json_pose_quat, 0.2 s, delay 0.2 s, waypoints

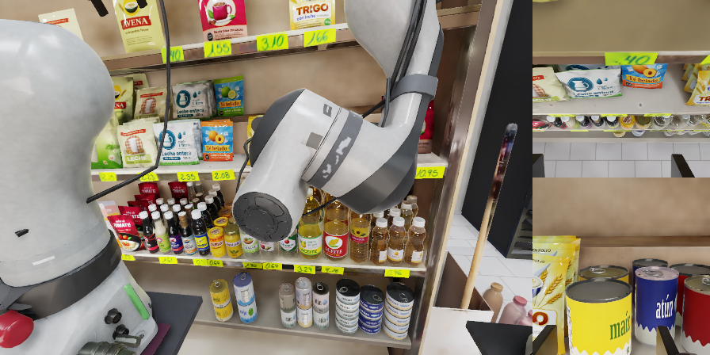R 372 33 76, 100 -5 -7, -5 -100 -1, 72. L 325 361 388, 46 -1 -89, 0 -100 1, 88. Camera -195 -13 242, 90 21 -38, 18 -98 -10
{"right": {"position": [0.372, 0.033, 0.076], "rotation": [0.013, 0.730, -0.021, 0.684], "gripper": 0.072}, "left": {"position": [0.325, 0.361, 0.388], "rotation": [0.005, 0.972, 0.000, 0.237], "gripper": 0.088}}

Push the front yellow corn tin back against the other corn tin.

{"right": {"position": [0.353, 0.016, 0.090], "rotation": [0.067, 0.743, -0.076, 0.661], "gripper": 0.088}, "left": {"position": [0.325, 0.362, 0.388]}}
